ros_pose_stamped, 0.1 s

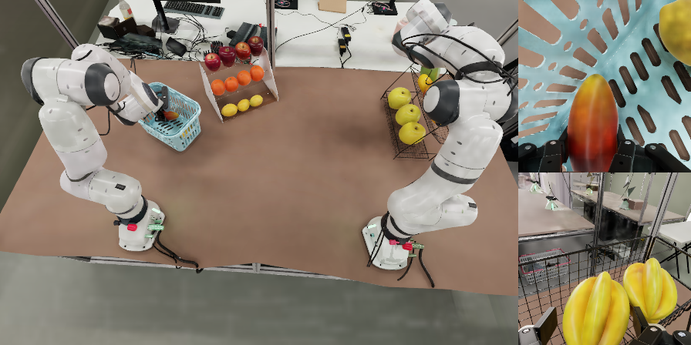R 525 -769 397, -55 -72 -43, -83 54 15, 82. L 533 545 42, 22 -13 -97, -96 -18 -20, 49. Camera -286 2 1112, 44 2 -90, 7 -100 1
right_pose: {position: {x: 0.5250, y: -0.7685, z: 0.3973}, orientation: {x: 0.435, y: -0.726, z: 0.197, w: 0.495}}
right_gripper: {position: 0.0822}
left_pose: {position: {x: 0.5330, y: 0.5449, z: 0.0421}, orientation: {x: -0.759, y: 0.638, z: -0.128, w: 0.023}}
left_gripper: {position: 0.0491}

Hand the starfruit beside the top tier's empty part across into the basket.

right_pose: {position: {x: 0.5252, y: -0.7683, z: 0.3970}, orientation: {x: 0.435, y: -0.726, z: 0.197, w: 0.495}}
right_gripper: {position: 0.0824}
left_pose: {position: {x: 0.5345, y: 0.5479, z: 0.0381}, orientation: {x: -0.760, y: 0.636, z: -0.128, w: 0.029}}
left_gripper: {position: 0.0091}
